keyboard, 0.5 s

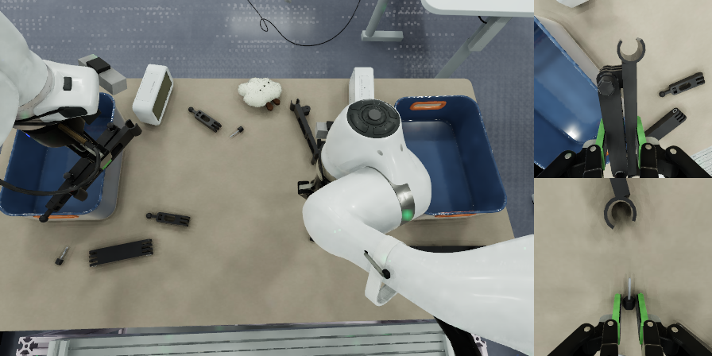R 150 702 197, 0 100 -2, 100 0 0, 21. L -301 555 233, -1 100 -1, 83 0 -55, 33. Camera 717, 3 94 33, 100 -3 0

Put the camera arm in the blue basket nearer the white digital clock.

R> d23 r36 s18 q14 z36 L> a78 f24 w62 q32 j1 x33
